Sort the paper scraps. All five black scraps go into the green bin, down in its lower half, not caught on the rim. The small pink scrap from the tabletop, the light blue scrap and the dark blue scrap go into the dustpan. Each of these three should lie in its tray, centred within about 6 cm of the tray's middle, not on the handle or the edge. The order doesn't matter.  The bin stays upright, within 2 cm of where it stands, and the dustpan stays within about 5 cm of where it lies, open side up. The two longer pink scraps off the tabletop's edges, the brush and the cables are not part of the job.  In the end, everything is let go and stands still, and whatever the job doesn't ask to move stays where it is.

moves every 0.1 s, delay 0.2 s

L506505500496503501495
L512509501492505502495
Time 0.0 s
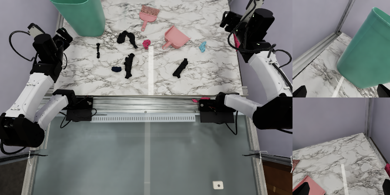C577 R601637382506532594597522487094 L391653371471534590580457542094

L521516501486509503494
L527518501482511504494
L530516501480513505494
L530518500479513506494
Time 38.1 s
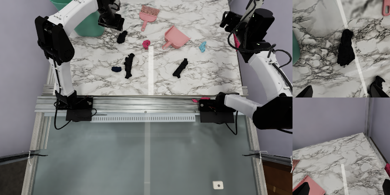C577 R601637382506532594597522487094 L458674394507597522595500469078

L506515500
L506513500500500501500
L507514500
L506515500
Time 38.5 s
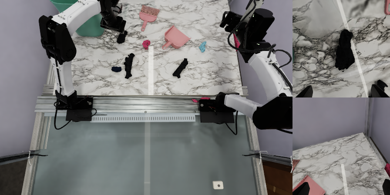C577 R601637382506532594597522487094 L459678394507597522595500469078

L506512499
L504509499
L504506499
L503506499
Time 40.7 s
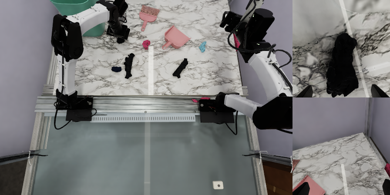C577 R601637382506532594597522487094 L462698396504598519596502471078

L501505508502499499495
L499503505501499499495
L498502503500499500494
L498500503501499500494
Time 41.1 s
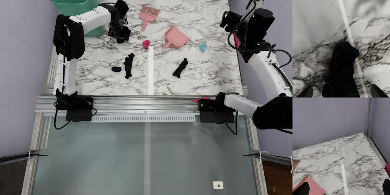C577 R601637382506532594597522487094 L463700397505598521596501472074

L498500502500499500494
L498501502500499500494
L498501502500499500494
L498500501500500500494
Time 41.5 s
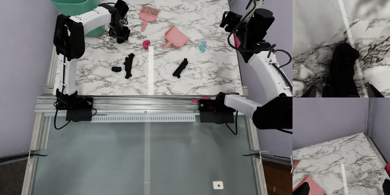C577 R601637382506532594597522487094 L463700398505598521596501472067

L498500502500500500494
L498499502500500500494
L498499502500500500494
L499499501500500500494
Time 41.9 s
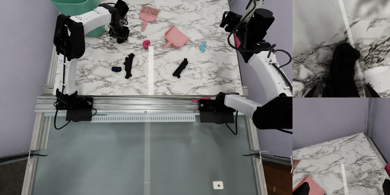C577 R601637382506532594597522487094 L463701398505598521596501472058

L500499500500500500494
L501499500500501500494
L501499500500501500494
L501499500500500500494
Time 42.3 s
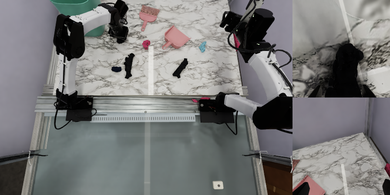C577 R601637382506532594597522487094 L462701398505598521596501473050

L501499500500500500494
L501499500500500500494
L501499500500500500494
L501499500500500500494
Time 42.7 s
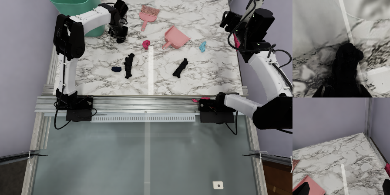C577 R601637382506532594597522487094 L462701398505598521596501473042

L501498500500500500494
L501498500500500500494
L501499500500500500494
L500500499500500500494
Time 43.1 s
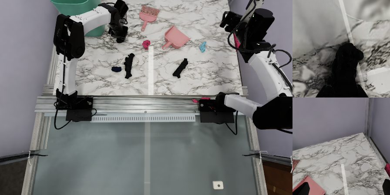C577 R601637382506532594597522487094 L463701398505598521596501473035

L500501499500500500495
L500501499500500500495
L500488498500500500507
L499475497
L499453496
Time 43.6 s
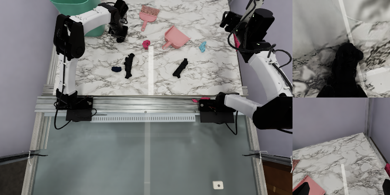C577 R601637382506532594597522487094 L463700398505598521596501473035

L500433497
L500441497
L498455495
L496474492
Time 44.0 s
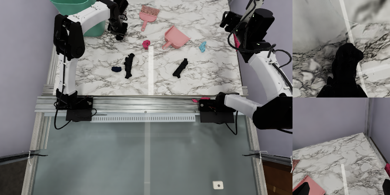C577 R601637382506532594597522487094 L463690399505598521596501473035

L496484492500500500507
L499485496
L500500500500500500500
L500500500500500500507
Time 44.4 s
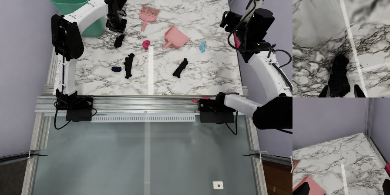C577 R601637382506532594597522487094 L462687398504598519596502473031

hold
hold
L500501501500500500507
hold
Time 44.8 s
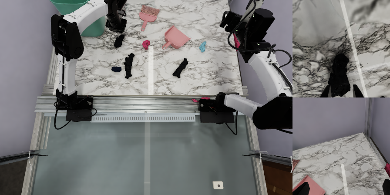C577 R601637382506532594597522487094 L462687397504598519596502473028

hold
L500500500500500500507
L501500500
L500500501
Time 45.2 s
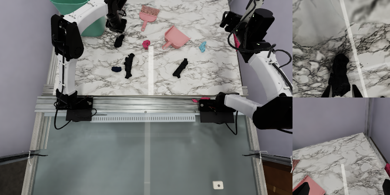C577 R601637382506532594597522487094 L462687397504598519596502473025

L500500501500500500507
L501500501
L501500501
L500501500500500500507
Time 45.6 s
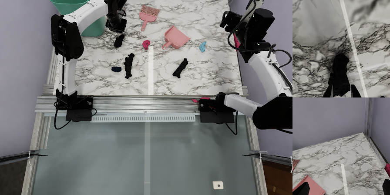C577 R601637382506532594597522487094 L462687397504598519596502473022

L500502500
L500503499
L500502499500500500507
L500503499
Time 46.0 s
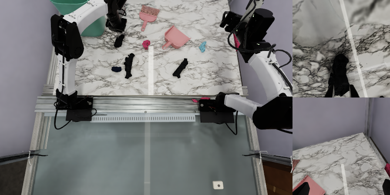C577 R601637382506532594597522487094 L462686398504598520596502473019

L500503499
L500503499500500500507
L500502499
hold
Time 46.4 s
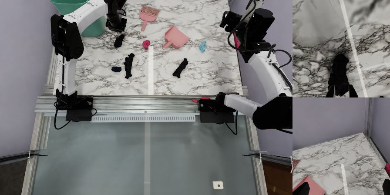C577 R601637382506532594597522487094 L462686398504598519596502473016

L500500500500500500507
hold
hold
L501499501500500500507
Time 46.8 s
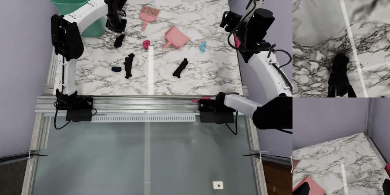C577 R601637382506532594597522487094 L462687397504598519596502473012

hold
hold
L500499501500500500507
hold
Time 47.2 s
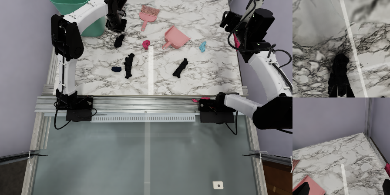C577 R601637382506532594597522487094 L462687397504598519596502473010

hold
L501499501500500500507
hold
hold
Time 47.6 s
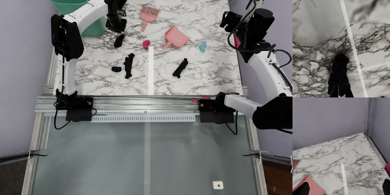C577 R601637382506532594597522487094 L462687398504598519596502473007

L499503498499500500507
L498503498
L499504498
L499503498499500501507
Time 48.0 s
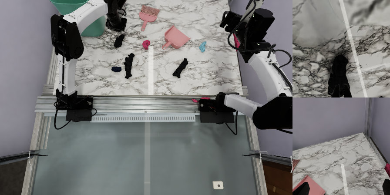C577 R601637382506532594597522487094 L463686398504598520596501473003

L499503498
L499503498
L499503498499500500507
L499503499
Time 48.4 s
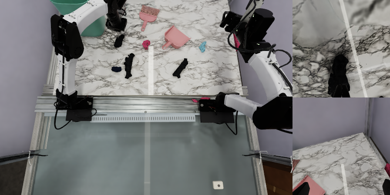C577 R601637382506532594597522487094 L463686398504598520596502473001

L496505490500500500540
L492506481500500500540
L490508475501500499540
L495494480507500496537
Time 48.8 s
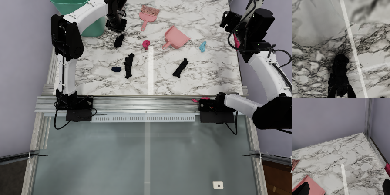C577 R601637382506532594597522487094 L460692394501599515596503473039

L500488488511500493531
L502492491512500493515
L506500500511500494500
L509507508509500495500
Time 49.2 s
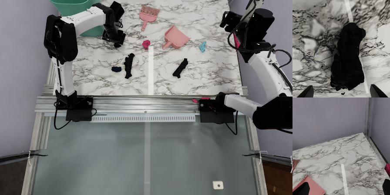C577 R601637382506532594597522487094 L455696384500599513596503473075

L511505515509500495500
L510504516508500495500
L507506511505500497500
L505506508504500498500
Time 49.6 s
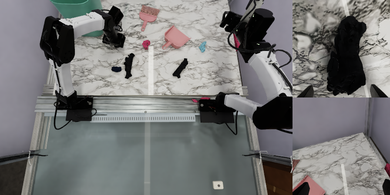C577 R601637382506532594597522487094 L456699385503598518596502473075

L505504506503500499495
L504502505503500499495
L503500504502500499494
L503500504502500499494
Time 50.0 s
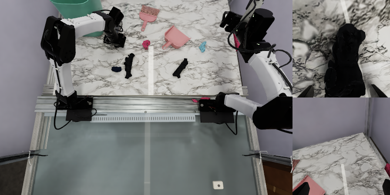C577 R601637382506532594597522487094 L456701386504598519596502473073

L503500503502500499494
L503500503502500499494
L503500503502500499494
L502500502501500499494
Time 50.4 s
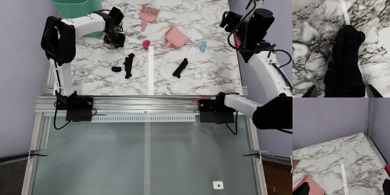C577 R601637382506532594597522487094 L457701387504598520596501473064

L501500501501500500494
L501500500500500500494
L500500499500500500494
L500500499500500500494
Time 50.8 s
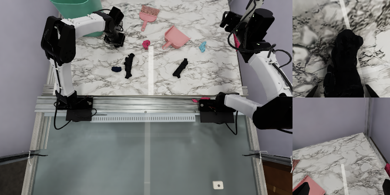C577 R601637382506532594597522487094 L457701387505598521596501473056

L500500499500500500494
L500499500500500500494
L500499500500500500494
L500499500500500500494
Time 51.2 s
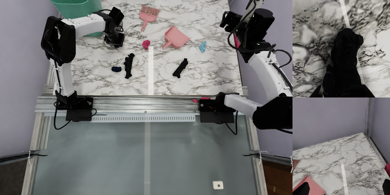C577 R601637382506532594597522487094 L457701387505598521596501473048

L500499500500500500494
L500499501500500500494
L500499500500500500494
L500499500500500500494
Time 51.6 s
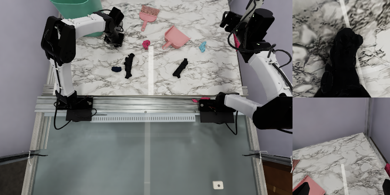C577 R601637382506532594597522487094 L457701387505598521596501473041

L500499501500500500494
L500499501500500500494
L500499500500500500494
L500499500500500500495
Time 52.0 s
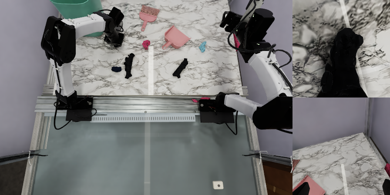C577 R601637382506532594597522487094 L457701387505598521596501473035

L500499501500500500507
L500486500
L500474499
L499452498
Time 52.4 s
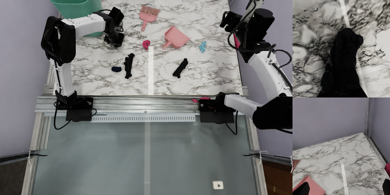C577 R601637382506532594597522487094 L457701387505598521596501473035

L500432498
L499439498
L498454497
L496476493
